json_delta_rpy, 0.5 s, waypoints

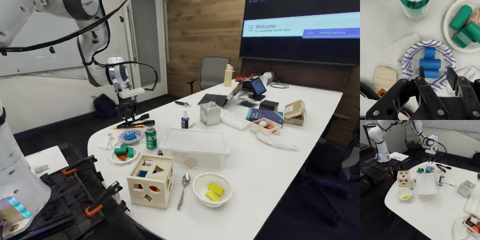R 525 329 147, -1 -17 -98, -100 1 0, 43. Camera 81 -513 586, 64 63 -44, 69 -72 -2

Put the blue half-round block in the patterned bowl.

{"arm": {"position": {"x": -2.3, "y": -0.7, "z": 3.6}, "rotation": {"roll": 0.5, "pitch": -0.1, "yaw": 0.1}}}
